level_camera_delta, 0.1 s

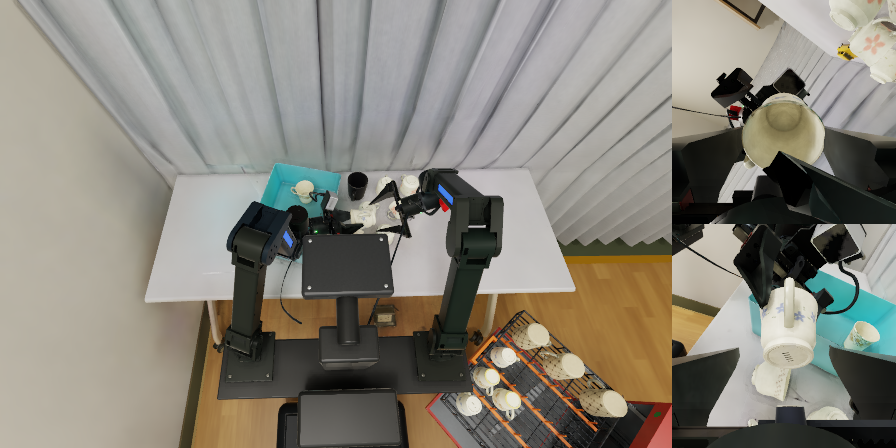R 118 791 441, -88 46 -9, -22 -22 95, 83. L 62 801 435, 98 4 21, -20 53 82, 65. Camera 993, 0 88 47, 100 0 0

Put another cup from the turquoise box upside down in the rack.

R474509502501501502501 L500500500500500500459
